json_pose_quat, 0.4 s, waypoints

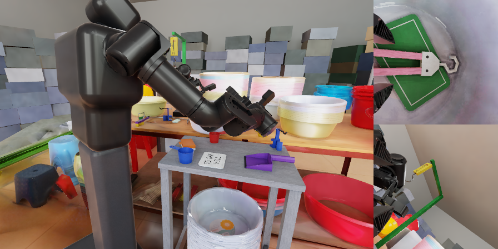R 571 -178 262, 20 85 49, 84 11 -52, 61. L 628 3 73, 40 -22 -89, -50 -87 -1, 60. Camera -275 -706 360, 68 68 -28, 71 -71 0
{"right": {"position": [0.571, -0.178, 0.262], "rotation": [0.723, -0.475, -0.174, -0.470], "gripper": 0.061}, "left": {"position": [0.628, 0.003, 0.073], "rotation": [0.054, 0.939, -0.251, 0.229], "gripper": 0.060}}

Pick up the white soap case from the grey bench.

{"right": {"position": [0.503, -0.156, 0.242], "rotation": [0.630, -0.446, -0.380, -0.509], "gripper": 0.060}, "left": {"rotation": [0.053, 0.939, -0.251, 0.230], "gripper": 0.062}}
